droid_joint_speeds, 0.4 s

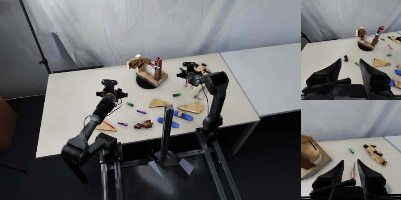R joints 10 99 -42 40 -23 -30, 433 -277 145, 86 -13 -50, -11 -99 6, 37. L joints -34 43 -35 34 35 -40, 244 219 266, 84 -17 -51, -21 -98 -3, 48. Camera -560 166 1146, 62 -12 -78, -18 -98 0

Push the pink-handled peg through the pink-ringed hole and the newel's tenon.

[0.05, 0.11, -0.02, 1.19, 0.17, -0.82, 0.63, 0.00, 0.00, 0.00, 0.00, 0.00, 0.00, 0.51]
